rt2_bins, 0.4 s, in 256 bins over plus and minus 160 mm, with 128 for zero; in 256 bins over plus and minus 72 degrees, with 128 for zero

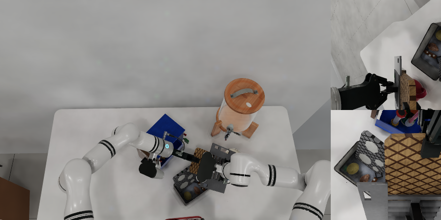R 334 -187 187, 27 -6 -96, 89 -38 27, 14. L 364 -79 248, -11 -73 -67, 45 57 -69, 10. Camera 55 46 1328, 44 -2 -90, -7 -100 -1

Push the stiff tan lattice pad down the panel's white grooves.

0 128 128 128 128 128 128 255 125 108 110 128 128 128 255
